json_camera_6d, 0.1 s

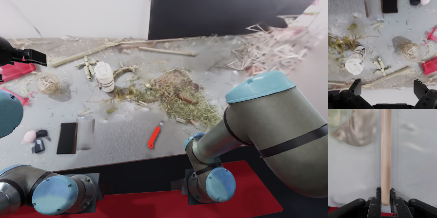R 459 164 917, -11 45 88, 96 -18 22, 15. L -422 -147 505, -13 -6 99, -99 0 -13, 88. Camera 858, 11 -44 -89
{"right": {"position": [0.459, 0.164, 0.917], "rotation": [-0.259, -0.874, 0.412, 0.959, -0.182, 0.217], "gripper": 0.015}, "left": {"position": [-0.422, -0.147, 0.505], "rotation": [-0.006, 0.998, 0.057, -0.991, 0.002, -0.133], "gripper": 0.088}}

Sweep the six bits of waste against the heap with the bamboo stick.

{"right": {"position": [0.466, 0.164, 0.918], "rotation": [-0.259, -0.873, 0.413, 0.959, -0.182, 0.217], "gripper": 0.000}, "left": {"position": [-0.422, -0.147, 0.505], "rotation": [-0.006, 0.998, 0.057, -0.991, 0.002, -0.133], "gripper": 0.088}}
